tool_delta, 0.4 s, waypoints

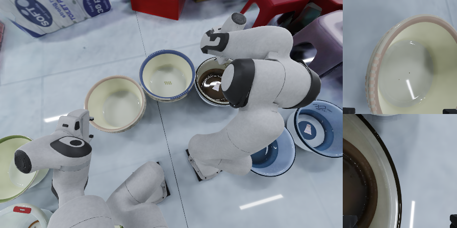R 267 725 614, -8 98 20, -34 -21 91, 78. L -378 634 115, 9 87 49, 15 -49 86, 77. Camera 926, 0 96 28, 100 0 0

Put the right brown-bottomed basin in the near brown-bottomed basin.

R500520426525499500499 L500500500500500500501
